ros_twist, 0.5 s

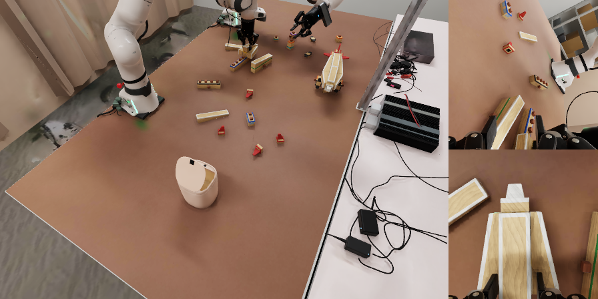R 270 105 83, 1 1 -100, 99 -14 1, 44. L 510 191 182, -41 -83 -37, -50 -13 85, 45. Camera 861 -1146 848, -33 52 -78, 87 50 -3

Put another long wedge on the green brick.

right_twist: {linear: {x: 0.000, y: -0.018, z: 0.100}, angular: {x: 0.00, y: 0.00, z: -0.01}}
right_gripper: {position: 0.044}
left_twist: {linear: {x: 0.000, y: 0.000, z: 0.000}, angular: {x: 0.00, y: 0.00, z: 0.00}}
left_gripper: {position: 0.045}
